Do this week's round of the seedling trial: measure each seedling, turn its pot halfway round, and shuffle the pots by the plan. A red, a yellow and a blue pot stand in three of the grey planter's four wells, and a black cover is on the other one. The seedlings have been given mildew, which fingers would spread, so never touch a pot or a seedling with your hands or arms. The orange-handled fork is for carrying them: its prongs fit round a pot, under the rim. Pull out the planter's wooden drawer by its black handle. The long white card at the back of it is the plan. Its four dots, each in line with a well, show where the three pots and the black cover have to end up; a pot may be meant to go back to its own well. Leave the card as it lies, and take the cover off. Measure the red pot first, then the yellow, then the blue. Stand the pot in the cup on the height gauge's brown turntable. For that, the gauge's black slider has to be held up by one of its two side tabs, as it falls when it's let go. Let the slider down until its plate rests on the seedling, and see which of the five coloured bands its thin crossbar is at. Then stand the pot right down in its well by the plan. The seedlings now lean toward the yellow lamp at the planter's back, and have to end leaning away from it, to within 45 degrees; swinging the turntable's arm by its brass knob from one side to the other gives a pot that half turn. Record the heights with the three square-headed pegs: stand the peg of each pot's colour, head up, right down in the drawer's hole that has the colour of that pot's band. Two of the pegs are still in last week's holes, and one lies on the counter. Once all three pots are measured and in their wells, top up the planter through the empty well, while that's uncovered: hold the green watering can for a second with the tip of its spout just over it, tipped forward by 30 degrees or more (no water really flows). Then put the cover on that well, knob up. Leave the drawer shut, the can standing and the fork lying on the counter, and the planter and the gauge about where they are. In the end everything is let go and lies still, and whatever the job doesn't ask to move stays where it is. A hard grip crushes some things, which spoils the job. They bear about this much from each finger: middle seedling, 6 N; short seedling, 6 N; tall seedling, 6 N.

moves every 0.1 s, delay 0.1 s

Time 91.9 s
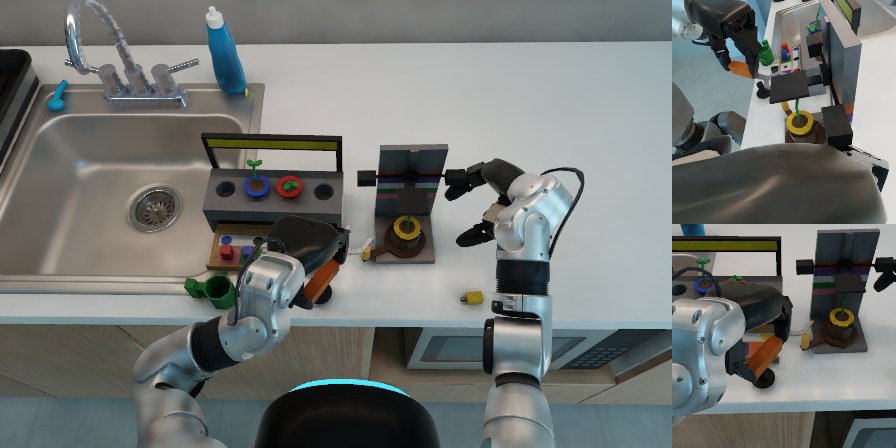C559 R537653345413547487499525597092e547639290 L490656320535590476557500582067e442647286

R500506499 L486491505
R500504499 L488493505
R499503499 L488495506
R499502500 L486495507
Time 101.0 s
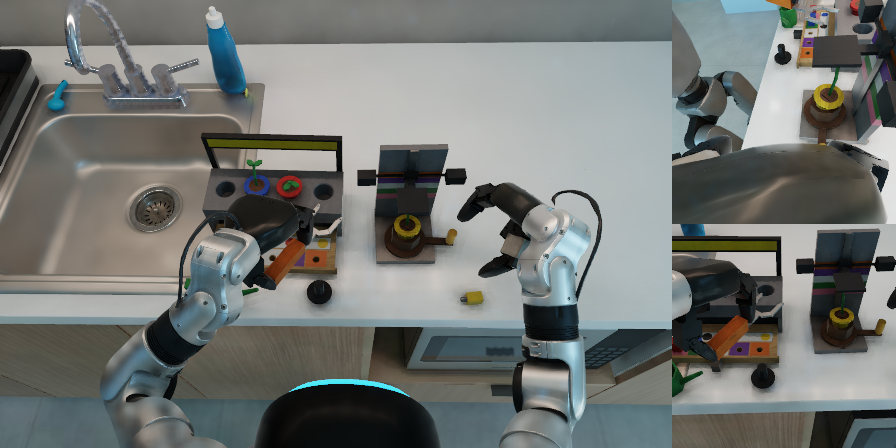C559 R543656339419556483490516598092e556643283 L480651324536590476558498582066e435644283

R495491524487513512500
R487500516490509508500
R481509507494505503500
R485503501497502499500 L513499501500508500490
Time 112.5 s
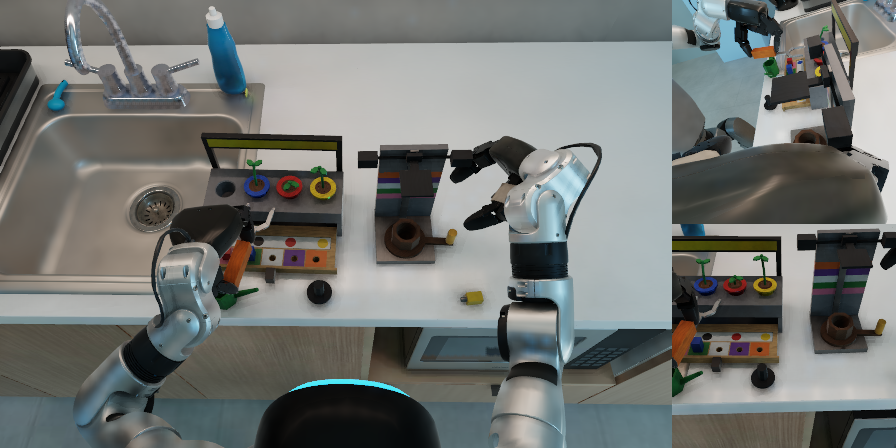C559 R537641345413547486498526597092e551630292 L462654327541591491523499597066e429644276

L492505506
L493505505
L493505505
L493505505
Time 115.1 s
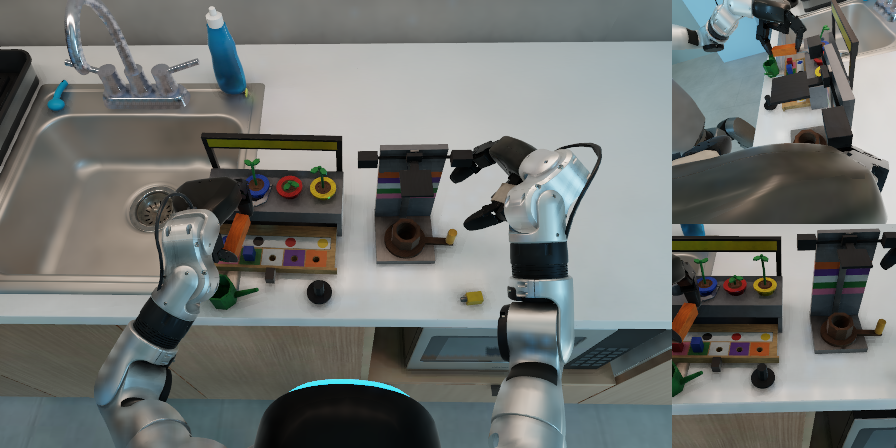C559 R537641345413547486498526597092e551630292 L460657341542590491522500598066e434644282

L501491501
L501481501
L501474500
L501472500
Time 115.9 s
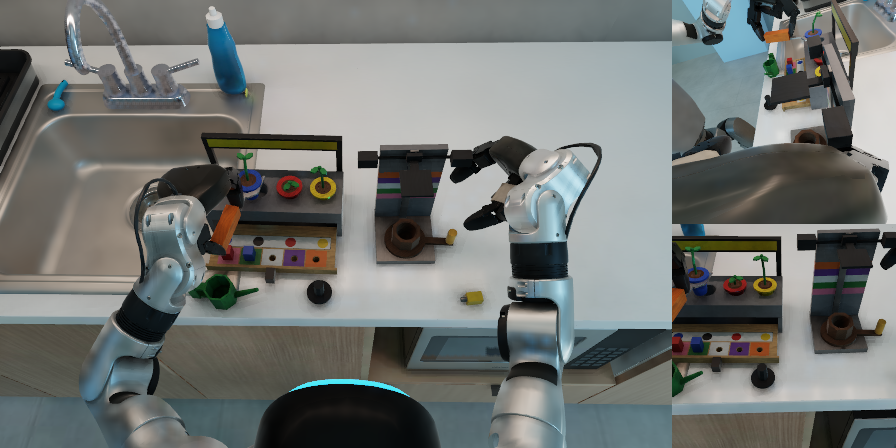C559 R537641345413547486498526597092e551630292 L457647334541591488525502597066e430639281

L500486468502508499490
L512489471502513499490
L523493472501517499490
L520496479500514499490
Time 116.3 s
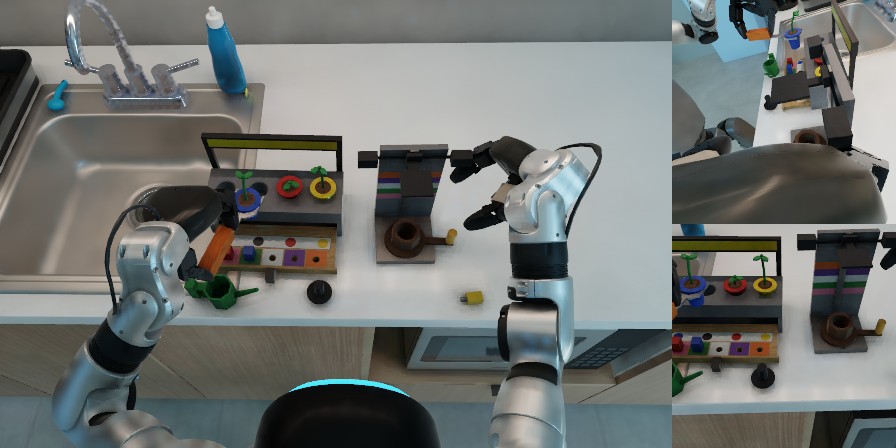C559 R537641345413547486498526597092e551630292 L460643323540590484538500593066e426639276

L525500485500515500490
L532504488500517500490
L528505490500515500490
L530506492500514501490
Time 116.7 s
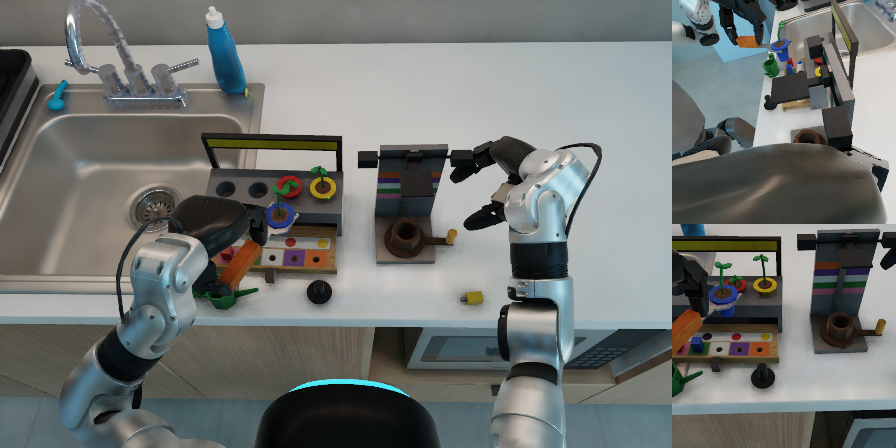C559 R537641345413547486498526597092e551630292 L469643318537590477554499584066e428640278

L534506495500515501490
L532506497500514500490
L530508501501512501490
L533510505500512501490
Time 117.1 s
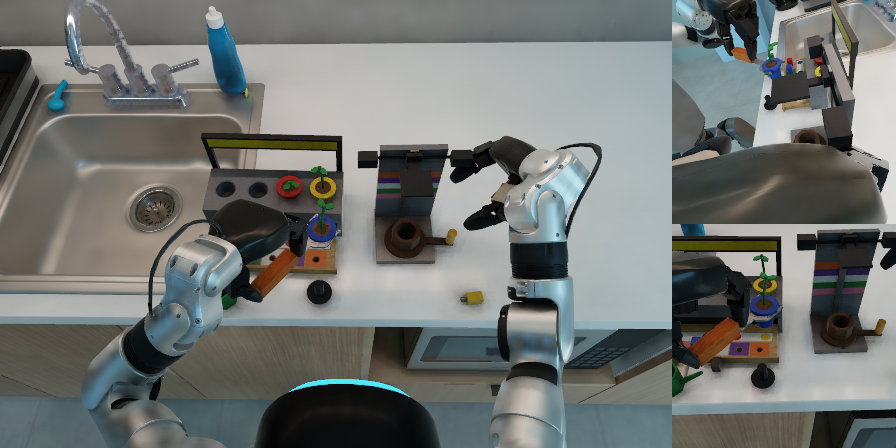C559 R537641345413547486498526597092e551630292 L480645317533590471567499574066e433642282

L531509505501511501490
L530511510500510501490
L531512515501509502490
L529510516501508501490
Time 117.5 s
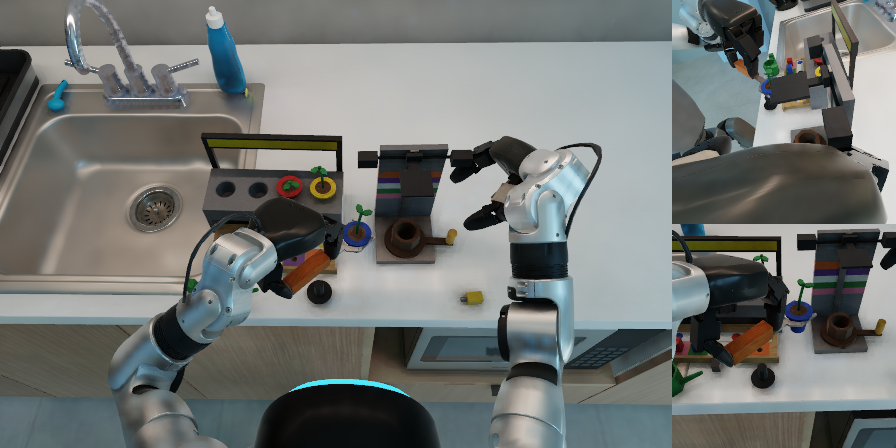C559 R537641345413547486498526597092e551630292 L493649320529590466577499564066e440643288

L525511518501505502490
L522510518501504501490
L522509518501504501490
L516507514501503501490
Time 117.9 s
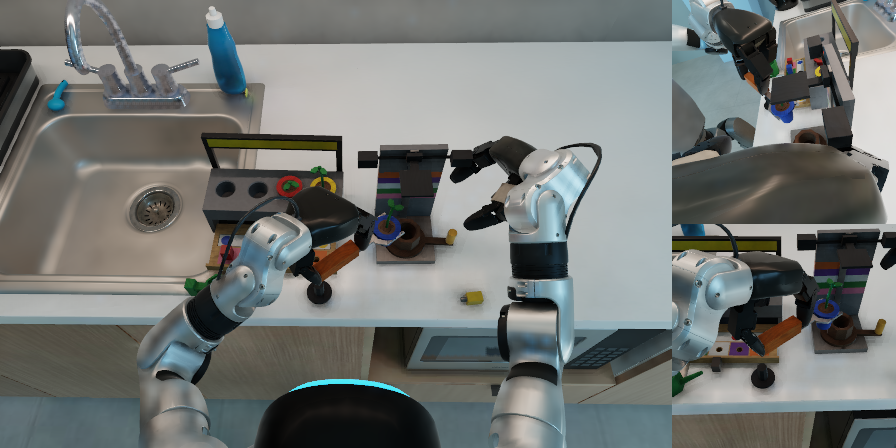C559 R537641345413547486498526597092e551630292 L500653326527590465580499560066e446643291

L514505512501503501490
L512503509
L512502508
L510501506501503500490
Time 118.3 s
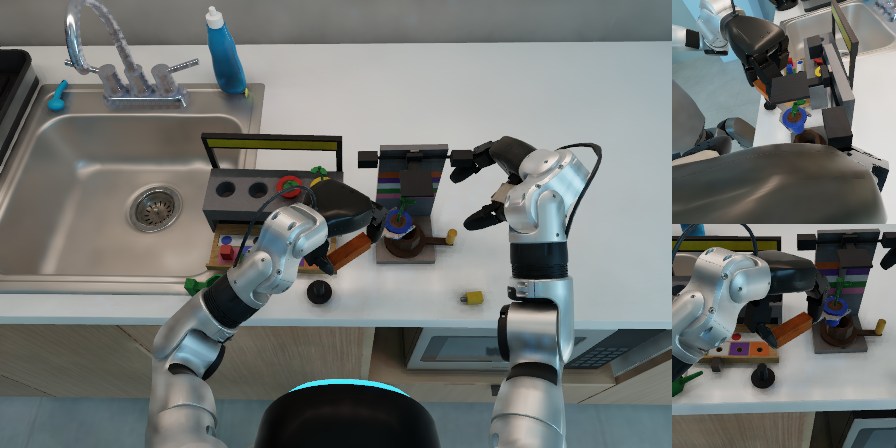C559 R537641345413547486498526597092e551630292 L503654329526590465581500559066e450642293

L510500505
L510500505
L510500504
L509499504
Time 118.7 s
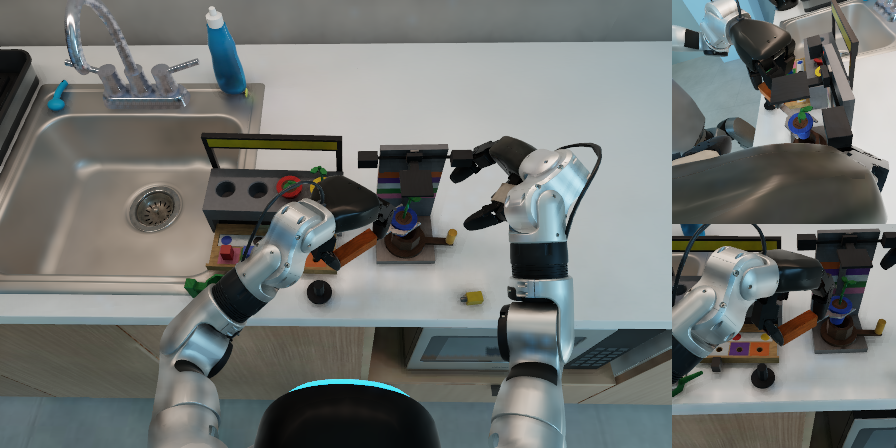C559 R537641345413547486498526597092e551630292 L505656331526590465581500558066e452642294

L507498502
L506497500
L504496499
L505496499
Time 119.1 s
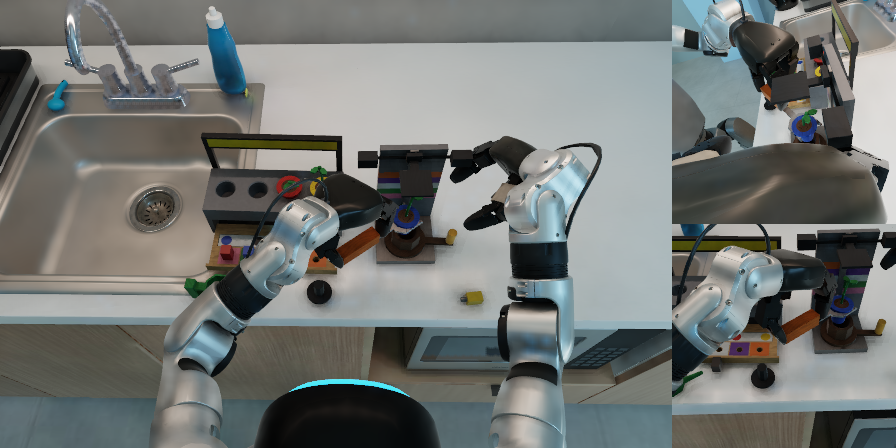C559 R537641345413547486498526597092e551630292 L506656332526590465581500558066e453642294

L504496499
L504496499
L503497499
L502498499
L502499499
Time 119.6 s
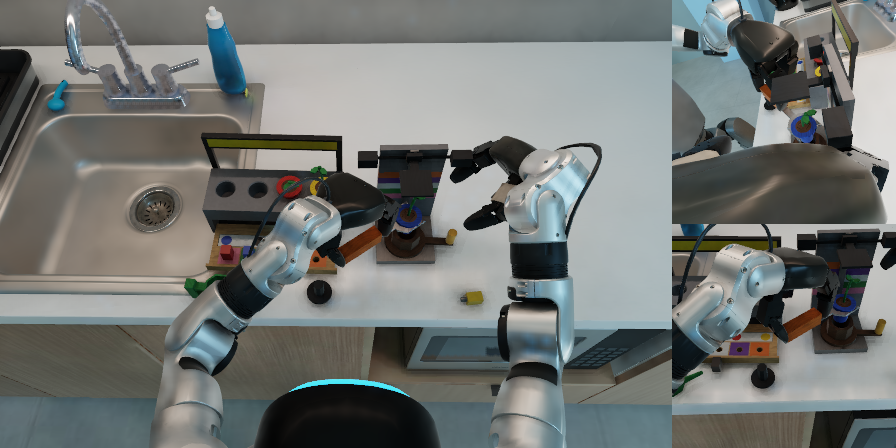C559 R537641345413547486498526597092e551630292 L506655332525590465582499558066e453641294

hold
hold
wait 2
L499504500
L498509500
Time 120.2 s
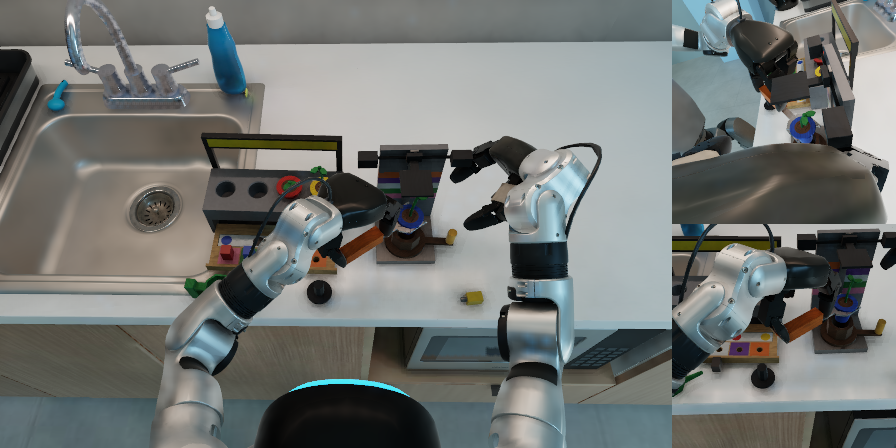C559 R537641345413547486498526597092e551630292 L507655332525590465582499557066e453642294

L498514500
L498516500
L498514501
L498513501
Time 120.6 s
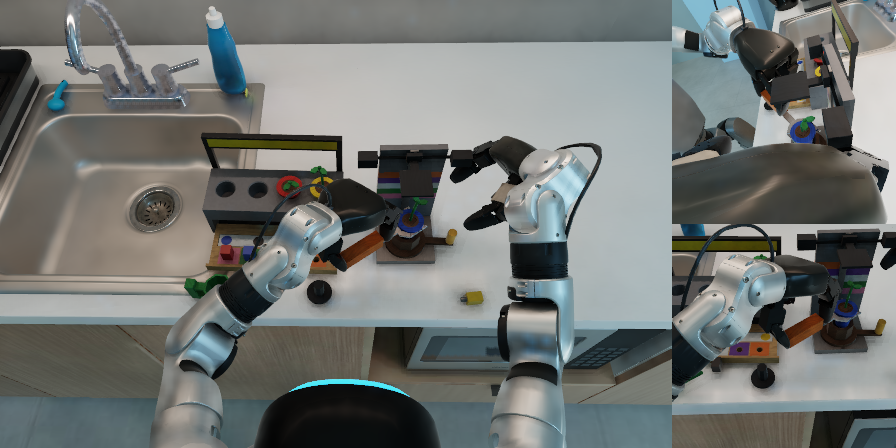C559 R537641345413547486498526597092e551630292 L507659331526590465582498557066e453643293

L498512501
L498512501
L498512501
L498512501
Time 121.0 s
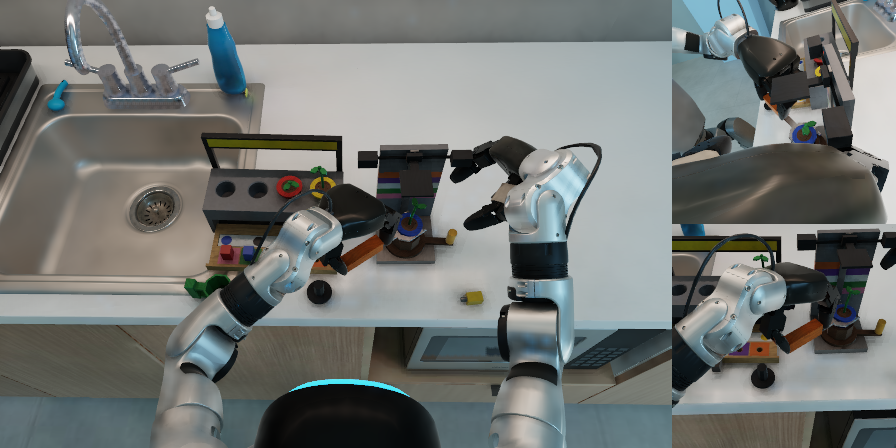C559 R537641345413547486498526597092e551630292 L507662331526590465582498557066e453644293

L498510501
L498507501
L498505501
L498504501
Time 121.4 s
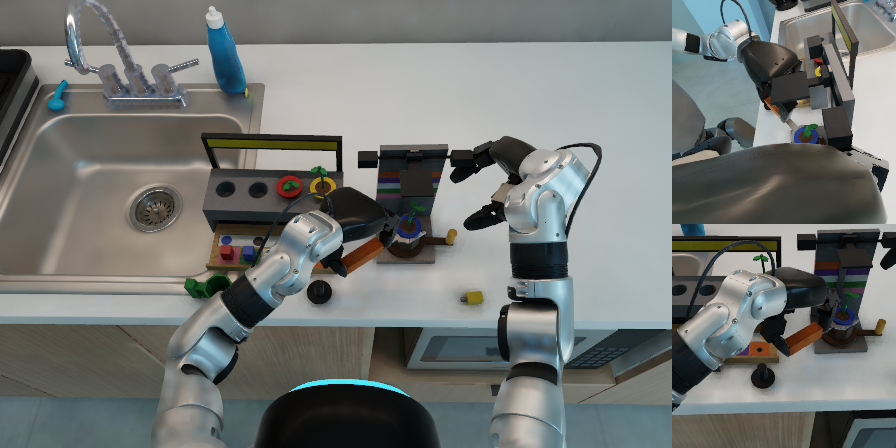C559 R537641345413547486498526597092e551630292 L507663331526590465582498557066e453645292

L498504500
L498503500
L499502500
hold
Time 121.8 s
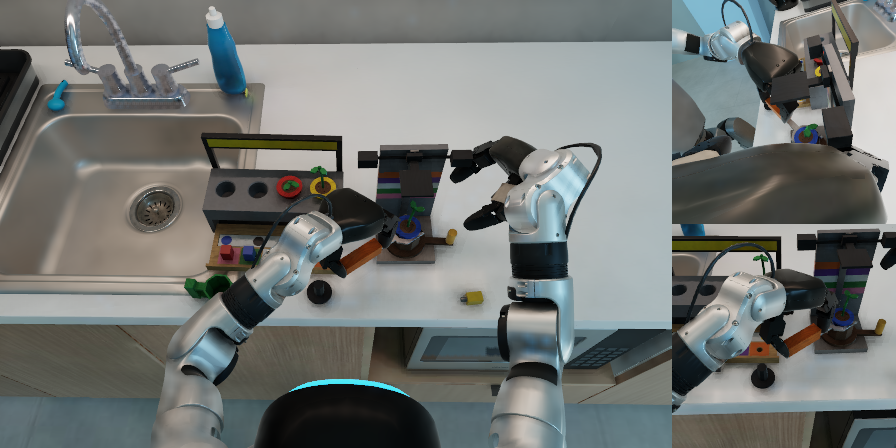C559 R537641345413547486498526597092e551630292 L507664332526590465582499557066e452645292

hold
L495500496
L490500493499500500490
L487499490
L485498489
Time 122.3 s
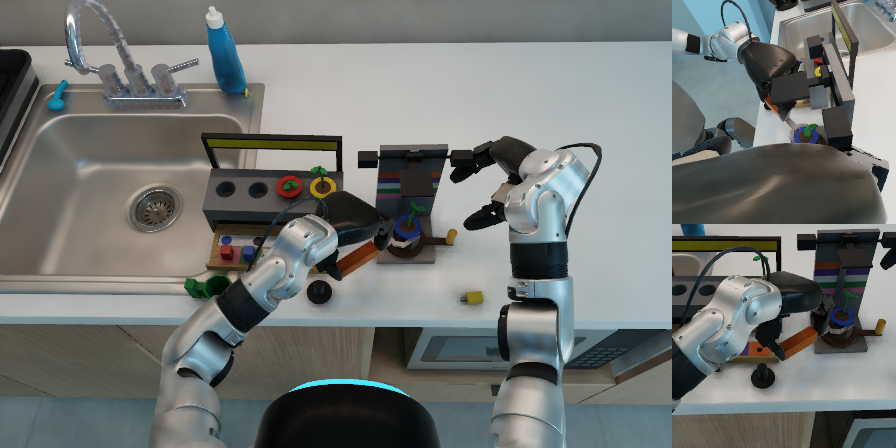C559 R537641345413547486498526597092e551631291 L503665329525590465582499557066e449646290

R500512500 L480494486498499499490
R499525500 L475489484498498499490
R500532500 L474478488499492499490
R499530501501499501500 L476469492501488498490
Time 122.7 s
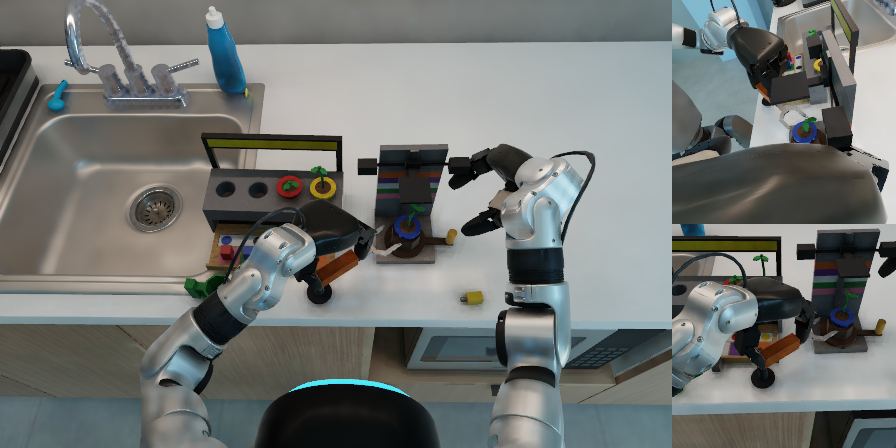C559 R537648344413547486499527596092e551634291 L495662326525590465580501560066e443646288

R499526501 L478466496501486498490
R499523501 L475473497500484498490
R500520500 L475480498500484499490
R500516500 L477485499501485499490
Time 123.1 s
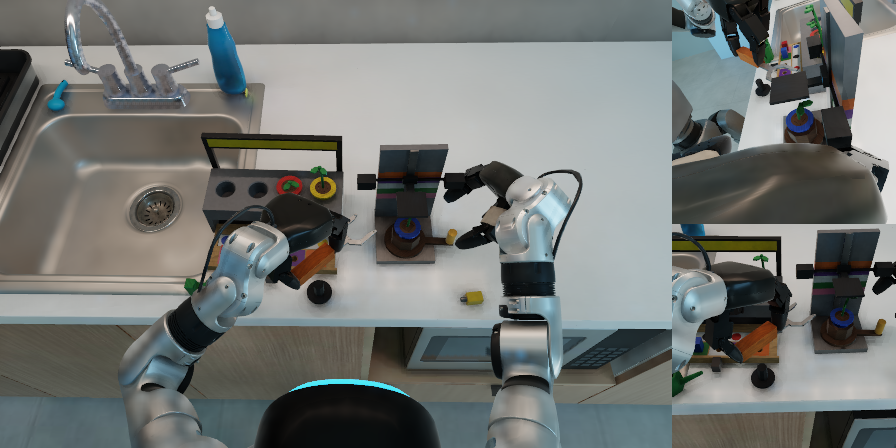C559 R537656345413547486498525597092e550639289 L487653324531590470569500572066e439644286

R500512499 L483490499500489499490
R500509499 L485495499500490499490
R500508499 L487499500500491499490
R500507499 L487500500501492500490
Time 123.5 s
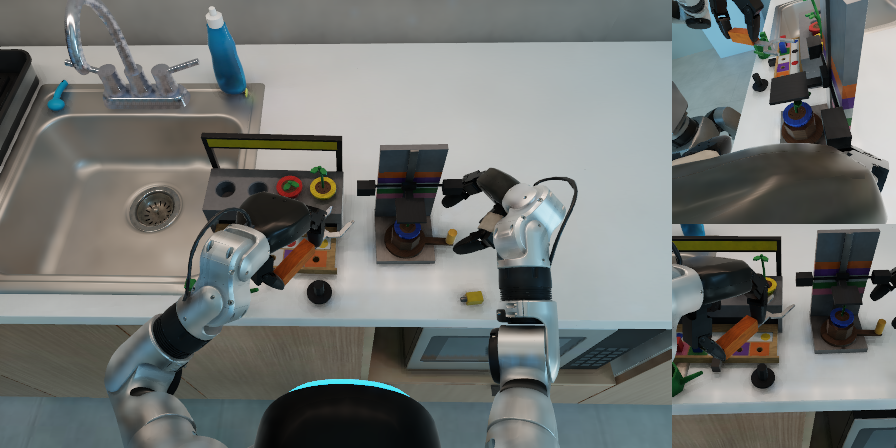C559 R537659345413547486498525597092e550640288 L482651324535590473560500580066e436643284

R500507499 L488500500501493500490
R500507499 L489500500500493500490
R500507499 L489500500500493500490
R500507499 L489500501500493500490
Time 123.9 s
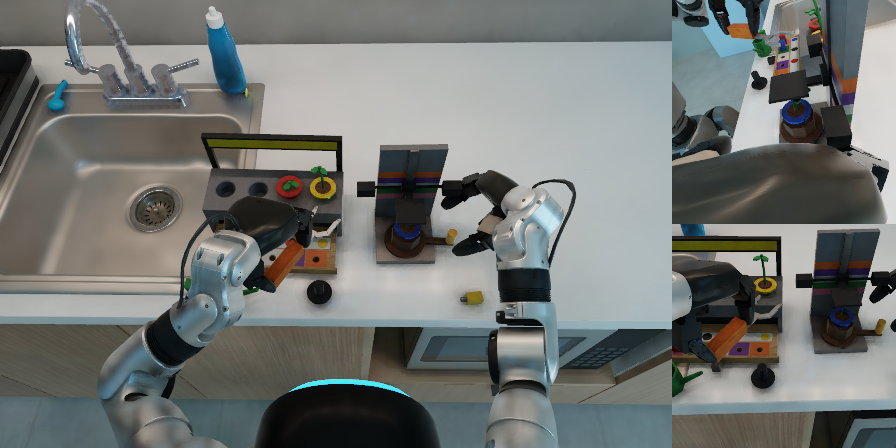C559 R537661345413547486498525597092e550641288 L479651323537590476554500584066e434644283

R500505499 L491500501500494500490
R500504499 L494500501500496500490
R500503499 L496500500
R500503499 L497500500
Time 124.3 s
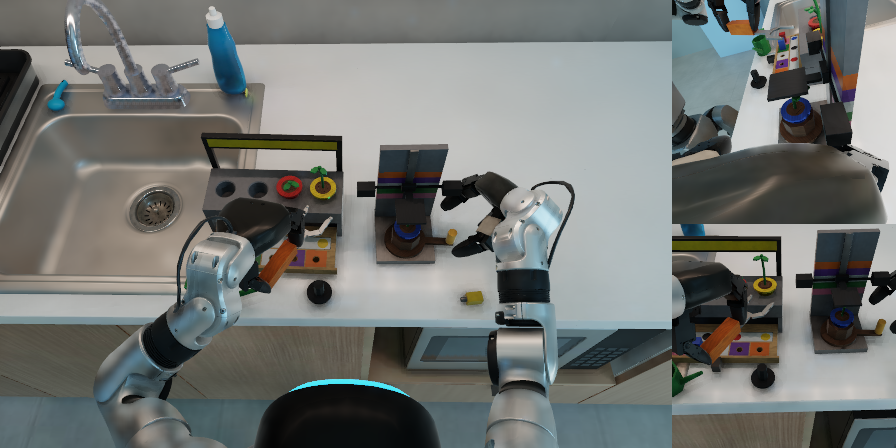C559 R537661345413547486498525597092e550641288 L478651323537590477552500586066e434644282

R500502499 L497500501
L497500501
L498500501
hold
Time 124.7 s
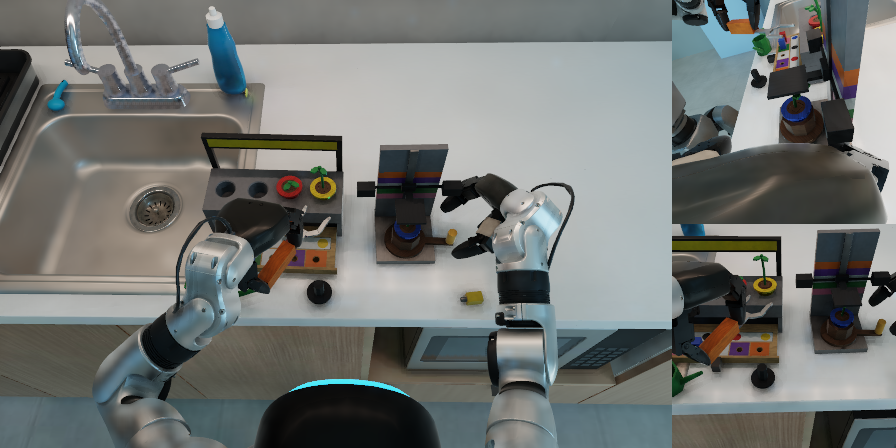C559 R537662345413547486498526597092e550641288 L477651324538590478551500586066e433644282

hold
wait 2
R511499499502500500500
R522498497504500499500
R522505493510499497500
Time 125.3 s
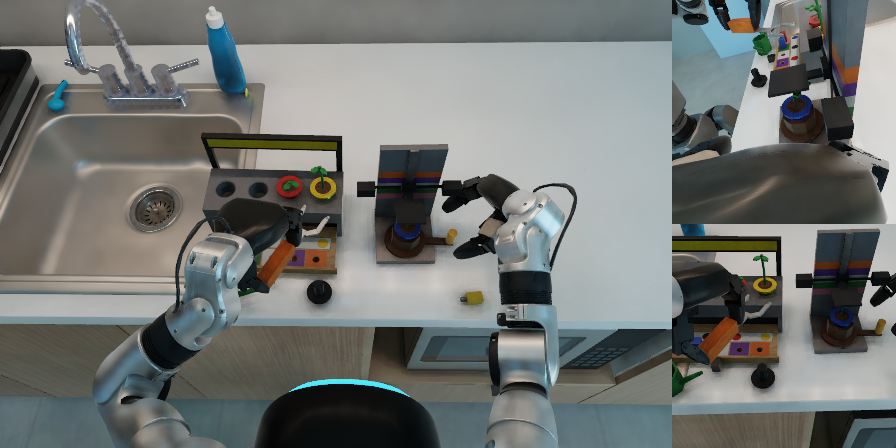C559 R540662344413547487498524597092e551643286 L477651324538590478551500586066e433644282

R515512490515498495500
R507514489520497494500
R504511491522497494500
R496510494520498495500
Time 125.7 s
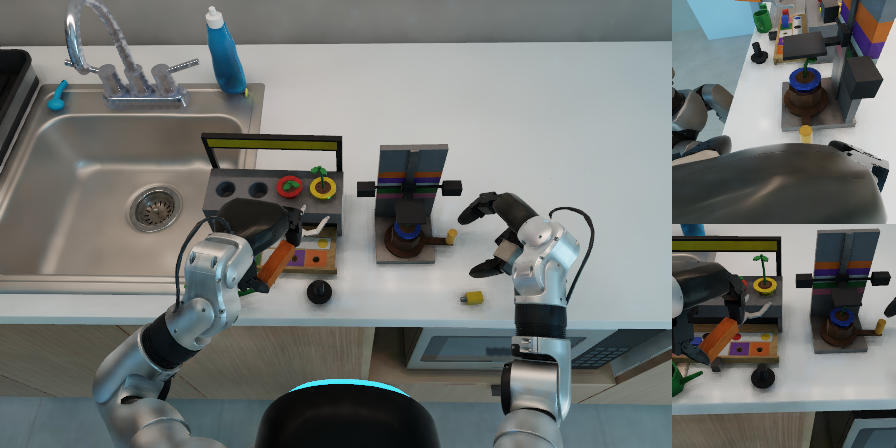C559 R545669339416554494498507600092e554651278 L477651324538590478551500586066e433644282

R489510496516498495500
R484506499510499497500
R483505500505500497500
R490503494502499496500
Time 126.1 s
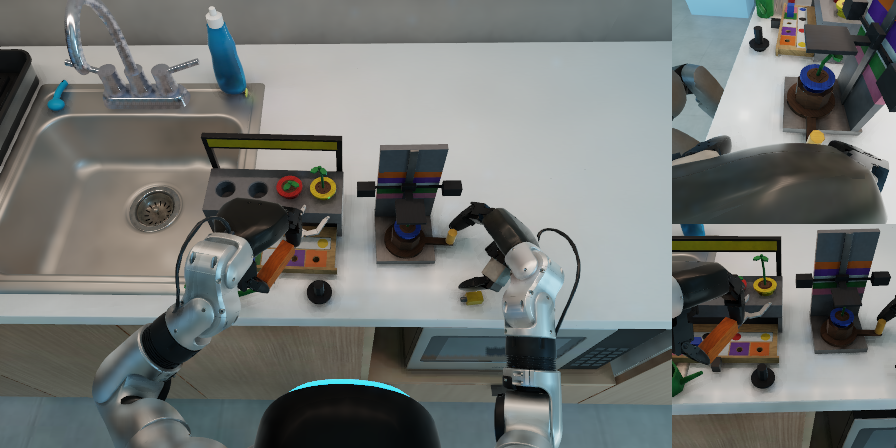C559 R539672338417556500495493600092e553657272 L477651324538590478551500586066e433644282

R499504487501499495500
R505503481502496493500
R505502479502494492500
R503502478503491489500
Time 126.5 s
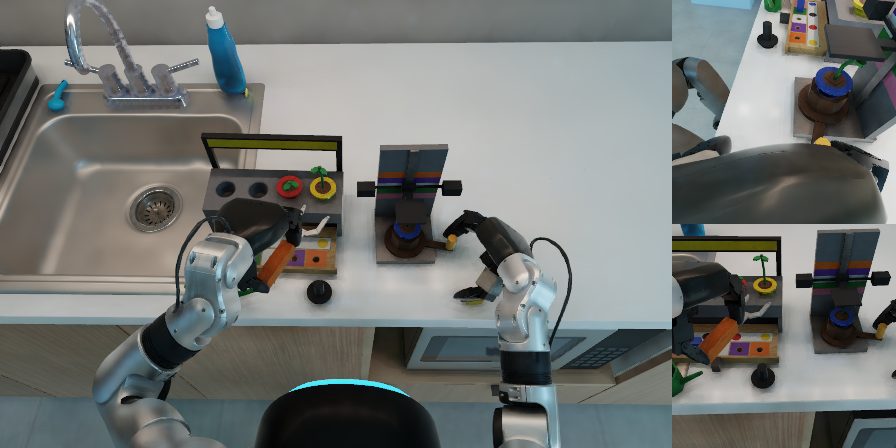C559 R539673333421561498491492599092e553659267 L477651324538590478551500586066e433644282

R500502477504490488500
R497502477505489487500
R495502476506488486500
R490502476506487486500
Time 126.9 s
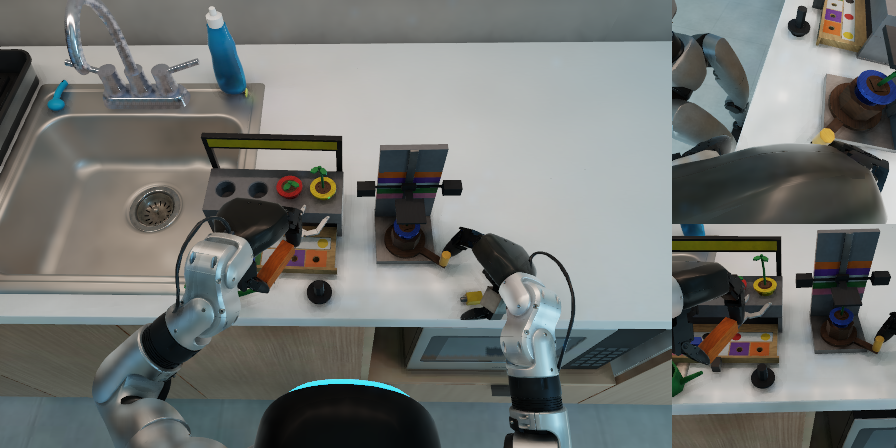C559 R538674324432573491475488596092e556661260 L477651324538590478551500586066e433644282

R486502476507487485500
R480502481507489486500
R478502486507492486500
R477502492506493487500
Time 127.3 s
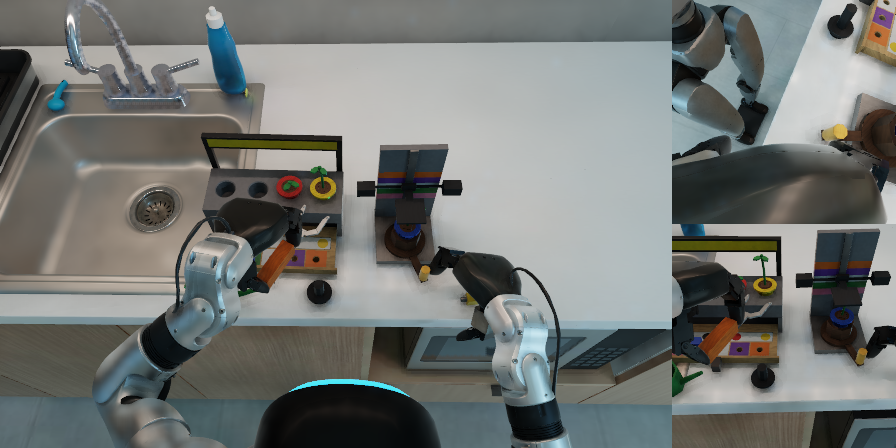C559 R532675318444582489462486591092e556662255 L477651324538590478551500586066e433644282

R479502495506495487500
R480503498506495488500
R480502499506495488500
R480502503506495488500
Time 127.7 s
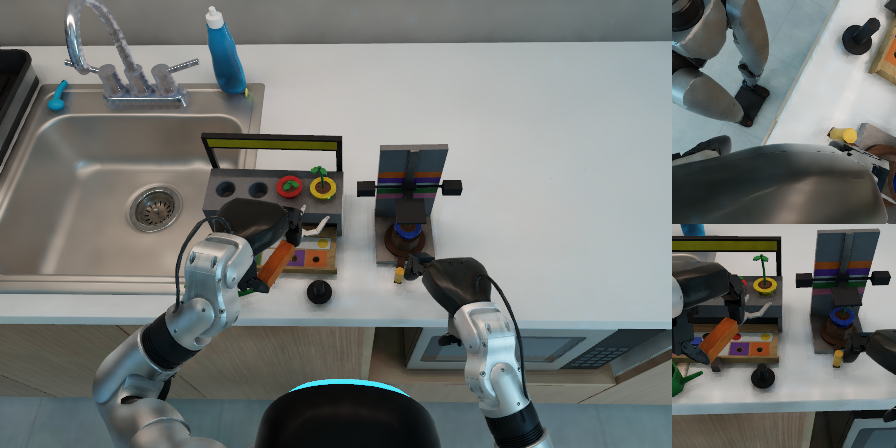C559 R524675317456589492453485587092e553663256 L477651324538590478551500586066e433644282

R479502505506495489500
R480503510506495490500
R483504512505496491500
R488503511504498492500
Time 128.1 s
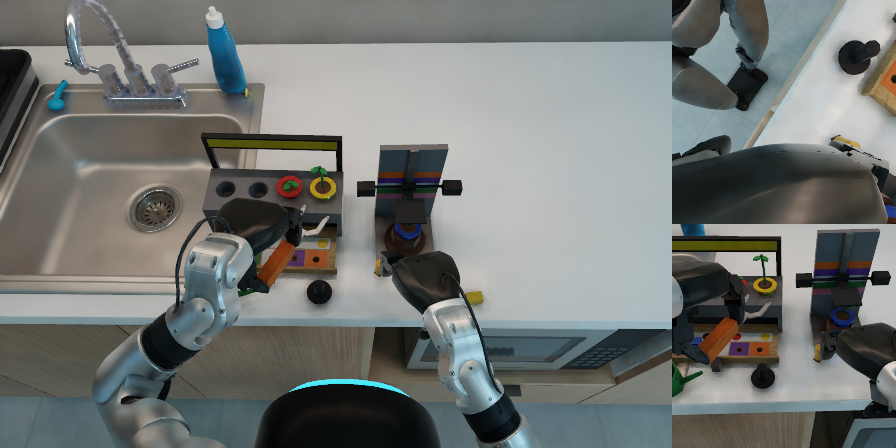C559 R517674320466594496445484582092e550664260 L477651324538590478551500586066e433644282

R492503509503499494500
R494502509502499495500
R495502509502499496500e499497510
R496502508502499496500
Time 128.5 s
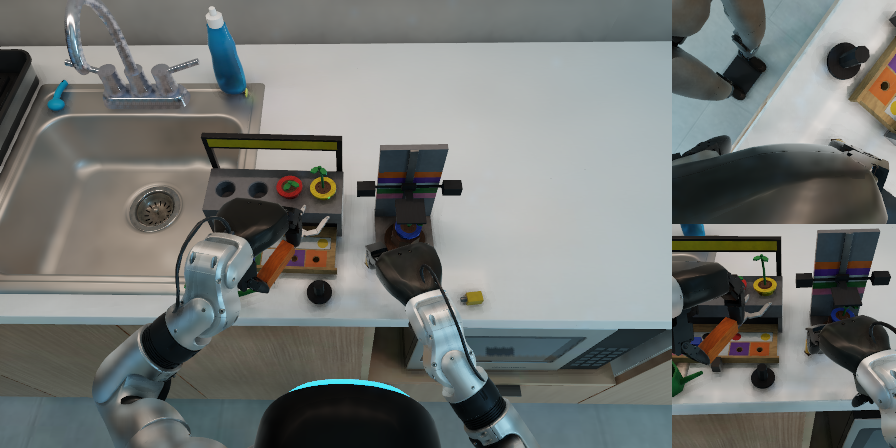C559 R513675323472596498441485579092e548663264 L477651324538590478551500586066e433644282

R498502505502500497500
R499502505501500498500
R499501507502500498500
R498501508502500497500
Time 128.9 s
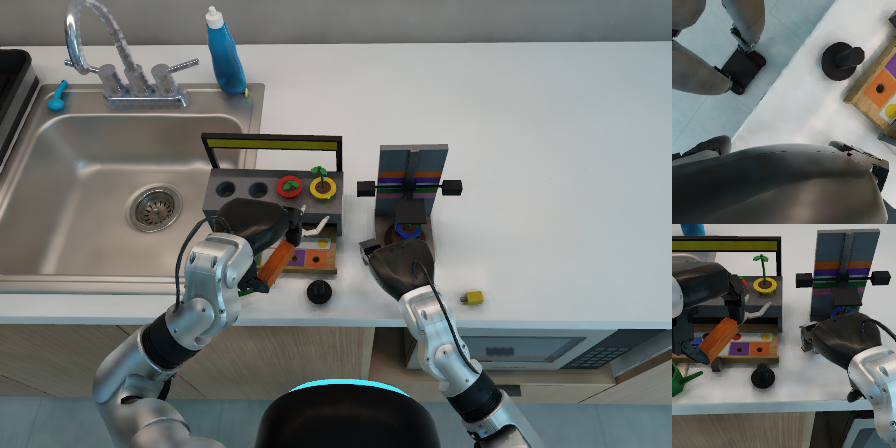C559 R512675325475597499440485578092e548662266 L477651324538590478551500586066e433644282

R499501506502500497500
R500501503
R501501502
R501500501
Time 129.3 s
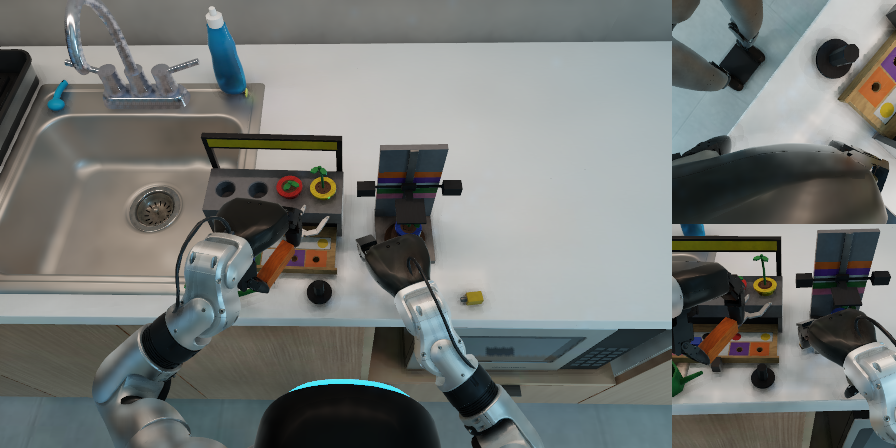C559 R512675326476597500439485578093e548662267 L477651324538590478551500586066e433644282

R502500501
hold
hold
hold
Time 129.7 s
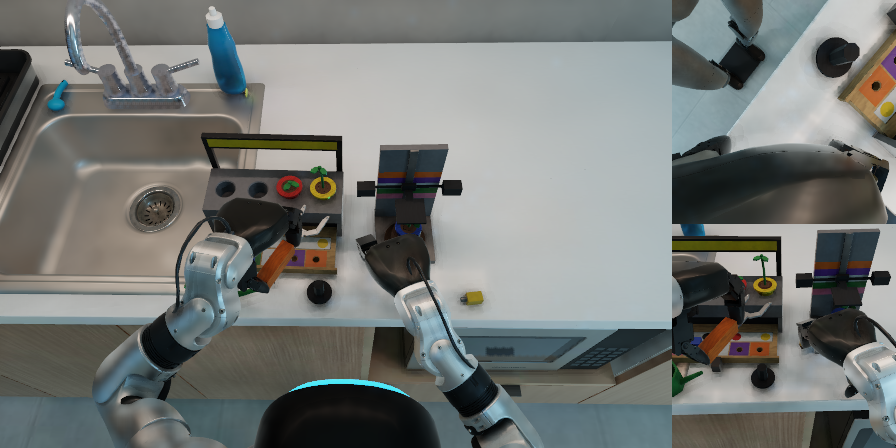C559 R512675326477597501439485578093e548662267 L477651324538590478551500586066e433644282

hold
hold
hold
R504491493499501501500
R507481486498502502500
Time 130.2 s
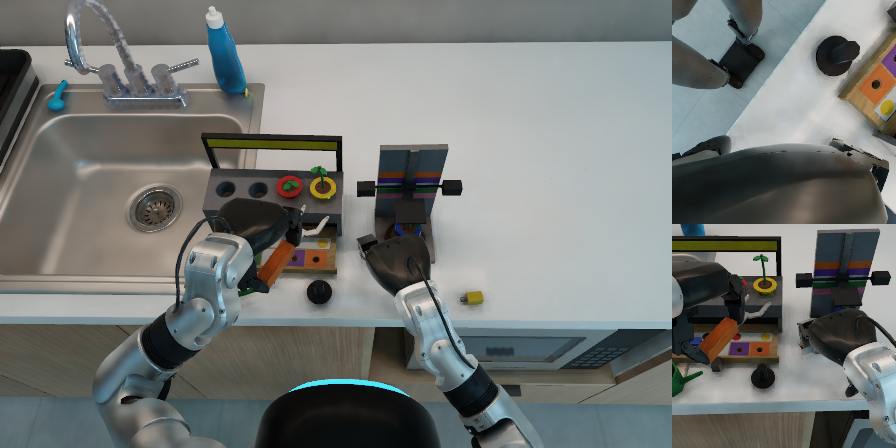C559 R512675326477597501439485578093e549662267 L477651324538590478551500586066e433644282

R519479483494506507500
R529482484490510512500
R536488485487512516500
R536490487487512517500
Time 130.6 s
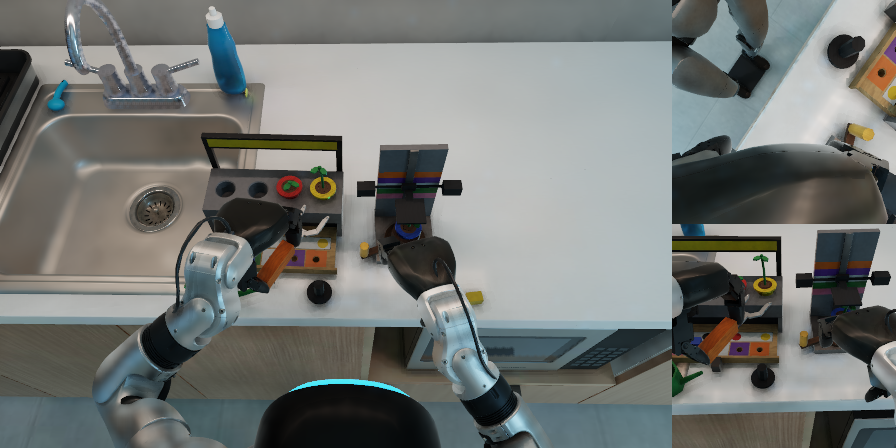C559 R521669320468595494449488585093e552661264 L477651324538590478551500586066e433644282

R535491491487512517500
R534492494486512516500
R530492500486512516500
R528494505486513516500
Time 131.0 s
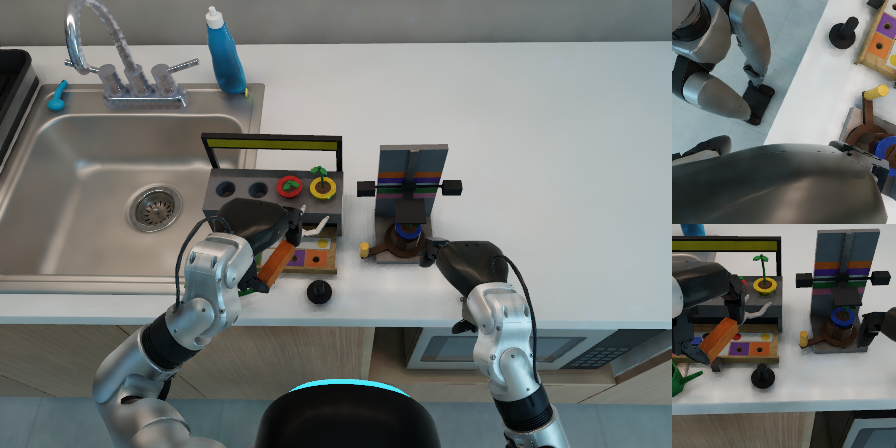C559 R533666318450586486464494593093e557659262 L477651324538590478551500586066e433644282

R523493512486513517500
R521493517486513517500
R516494524485513517500
R512495529485513516500
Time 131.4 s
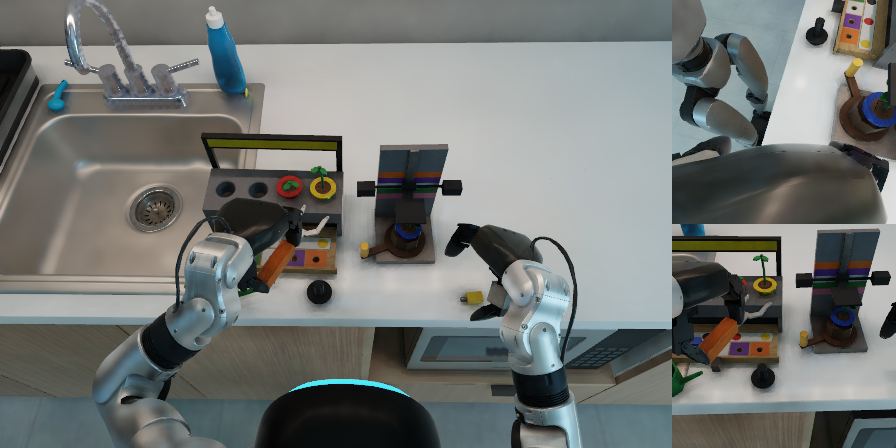C559 R540663324433573483478502598093e557655269 L477651324538590478551500586066e433644282

R509496534484513516500
R506497537484513516500
R504498538484513517500
R503499538485513516500
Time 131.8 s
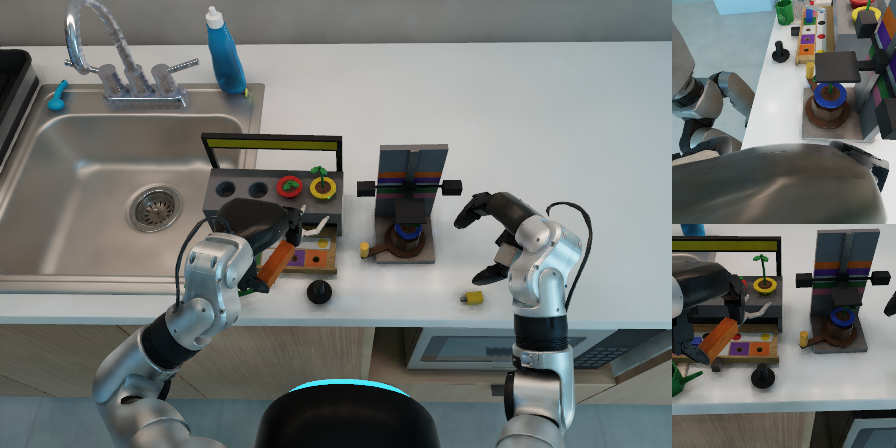C559 R542660338419557484492516598093e554648280 L477651324538590478551500586066e433644282

R492505525489509511500
R481510512493505506500
R483501503497502502500 L512503496500502500490
R493488502 L524506492500504500490
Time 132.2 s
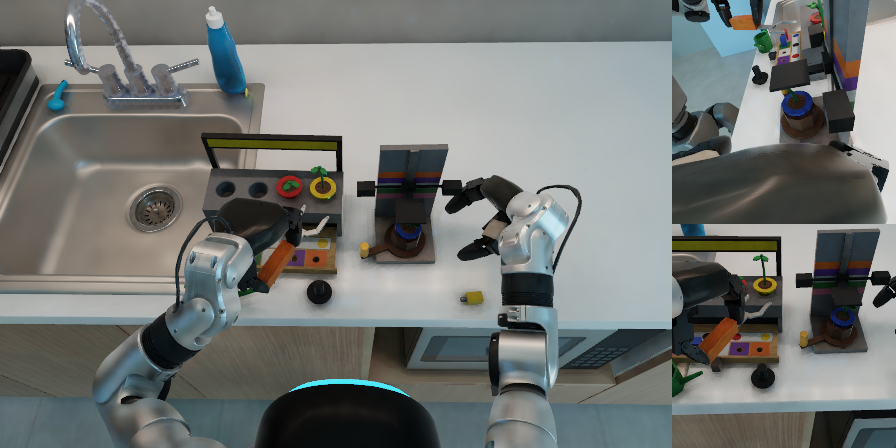C559 R537662344412546486498526597093e550641288 L479652323538590477551500586066e436644283

R501478502 L535509489501505500490
R500474502 L538510488501505500490
R500476501 L534510489501505501490
R500475500 L532512492501504501490
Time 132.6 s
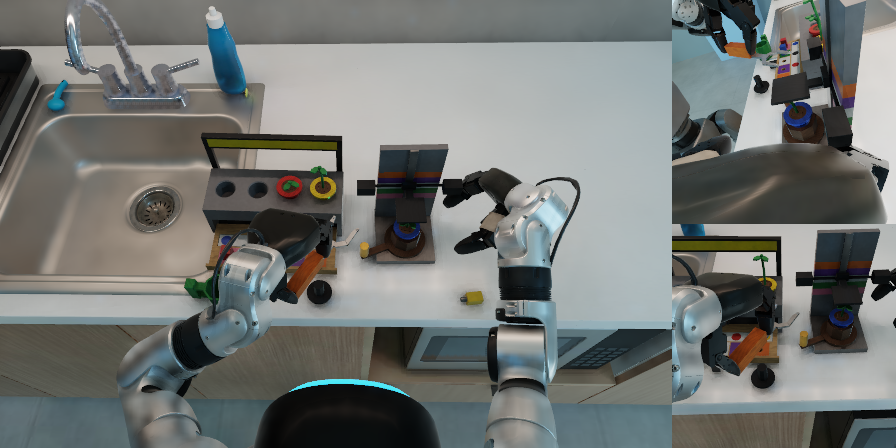C559 R537657344412546486499526596093e549639289 L490655320537589475556500583066e441646286

R500474500 L529513495
R499475501 L526513497
R499479501 L521511498
R500485501 L514507499
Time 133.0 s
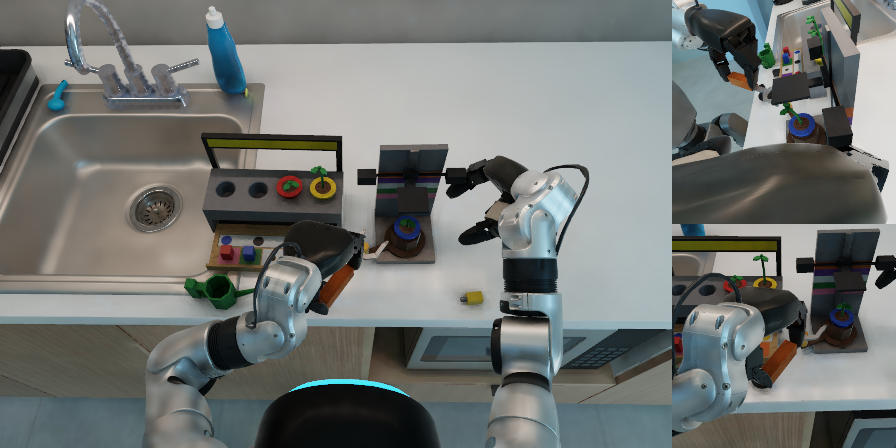C559 R537650345412547487499526597093e550636290 L499659318536590474558500582066e448648289

R500486500 L512505500
R500486500 L510504501
R499485500 L511504501
R499486500 L510504500501502500490
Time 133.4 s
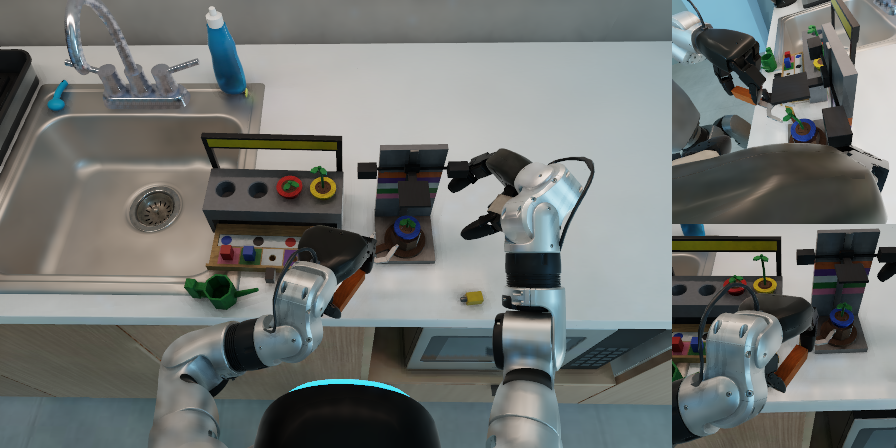C559 R537646344413547486499526597093e550634291 L503661318536590474557501582066e451649289

R499487500 L510503500
R500487501 L509503500
R500487501 L509504499
R500489500 L508503499
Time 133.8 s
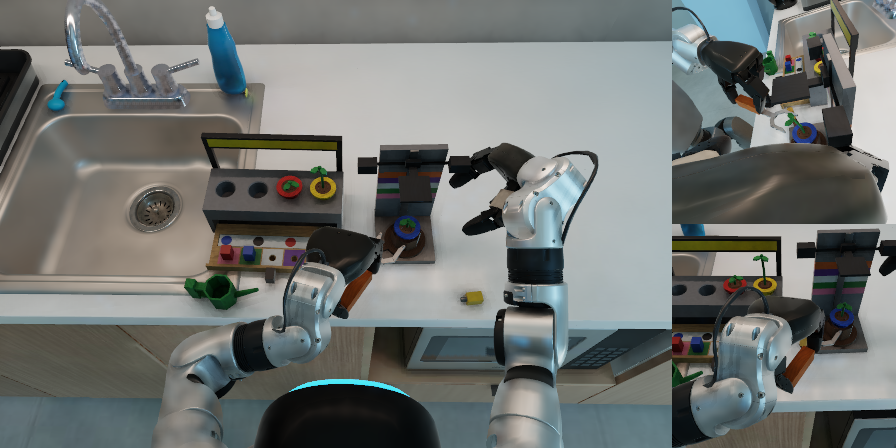C559 R537644345412546486499526597093e550633291 L505663318537590474557500582066e453650289

R499492500 L506502499
R499494500 L503500499
R499494501 L502499499
R499494501 L503499499
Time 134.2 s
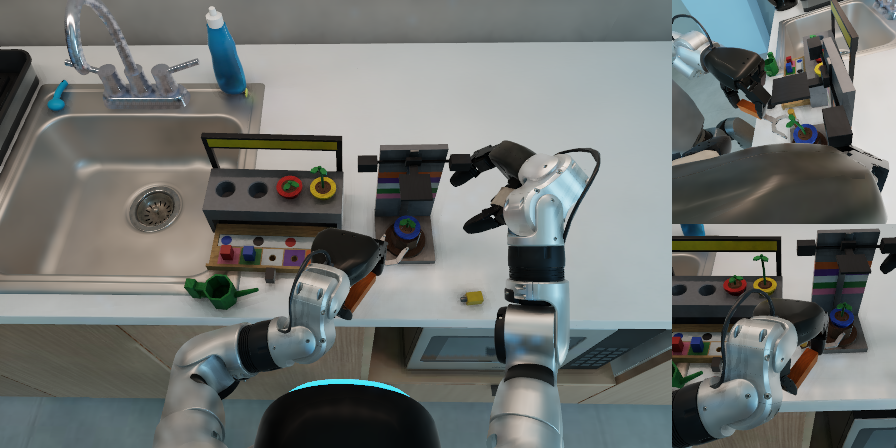C559 R537643344412546486499526596093e550632291 L506663318536590474558501582066e454650289

R499494501 L503499499
R500496500 L502499500
R500498500
hold
